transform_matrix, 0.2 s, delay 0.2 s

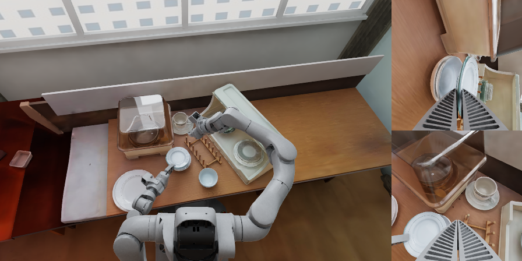R 576 26 251, 35 41 -85, 76 -65 0, 0. L 431 127 105, 81 -37 -46, 41 -19 89, 8. Camera -164 23 1414, 55 -2 -84, 0 -100 3
right matrix: 0.549 0.761 0.347 0.576 0.643 -0.649 0.407 0.026 0.534 0.000 -0.845 0.251; gripper: 0.000
left matrix: 0.418 0.415 0.808 0.431 0.908 -0.190 -0.373 0.127 -0.001 0.890 -0.456 0.105; gripper: 0.008

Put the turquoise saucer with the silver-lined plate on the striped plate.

right matrix: 0.549 0.760 0.347 0.575 0.643 -0.649 0.406 0.026 0.534 0.000 -0.845 0.251
left matrix: 0.441 0.409 0.799 0.433 0.897 -0.199 -0.394 0.115 -0.002 0.890 -0.455 0.112; gripper: 0.000
